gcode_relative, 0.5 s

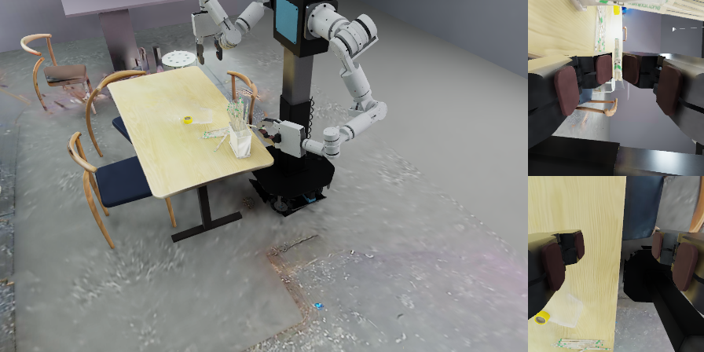R 353 -433 169, -1 0 -100, -100 -2 1, 101. L 338 204 72, 37 -92 -16, -1 -18 98, 17. Camera 1020 1642 1186, -33 -66 -67, -90 44 0

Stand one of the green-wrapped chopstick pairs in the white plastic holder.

T2 G91 G1 X22.6 Y37.8 Z58.8 A11.8 B10.5 C-17.2 S17.0
